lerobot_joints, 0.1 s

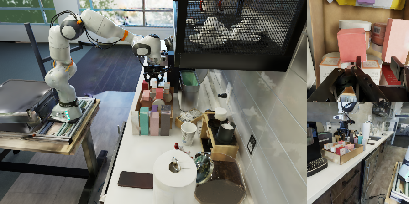R joints -4 10 16 -112 -2 123 -83, 587 116 181, 1 2 -100, -100 -8 -1, 52. Camera 729 -1108 862, -10 83 -55, 99 12 0
{"j1.pos": -4.0, "j2.pos": 10.4, "j3.pos": 15.6, "j4.pos": -111.8, "j5.pos": -2.3, "j6.pos": 123.0, "j7.pos": -83.1, "grip.pos": 60}

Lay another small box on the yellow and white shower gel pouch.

{"j1.pos": -1.0, "j2.pos": 11.8, "j3.pos": 16.8, "j4.pos": -108.8, "j5.pos": -4.3, "j6.pos": 120.6, "j7.pos": -77.6, "grip.pos": 65}
